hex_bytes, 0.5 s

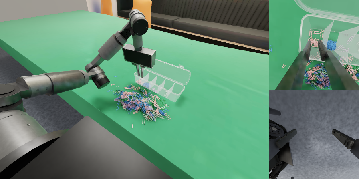R 365 945 -195, 10 99 5, 84 -6 -53, 92. L 35 394 563, 10 98 17, 86 0 -51, 18. Base. Head 35 42. Camera 447, 0 67 74, 100 0 0

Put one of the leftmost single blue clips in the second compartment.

80080080080080080000084F7FF6947FE7FF7FECDC800800803800800
